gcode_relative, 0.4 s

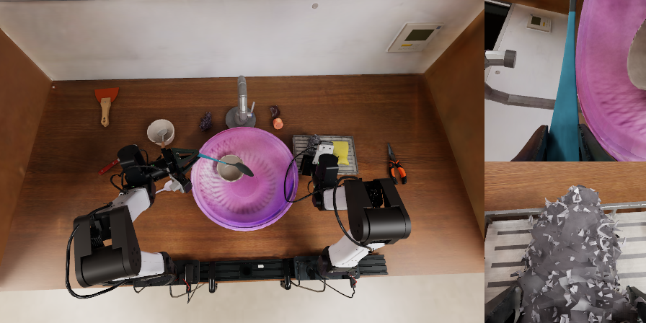R 385 -263 32, 82 -10 -56, -12 -99 0, 64. L 337 151 169, 43 -90 -12, -26 0 -97, 20. Camera 28 25 915, 36 -2 -93, -3 -100 1

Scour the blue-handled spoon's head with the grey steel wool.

T1 G91 G1 X0.0 Y0.0 Z0.0 A0.0 B0.0 C0.0 S56.2
T2 G91 G1 X0.0 Y0.0 Z0.0 A0.0 B0.0 C0.0 S7.2
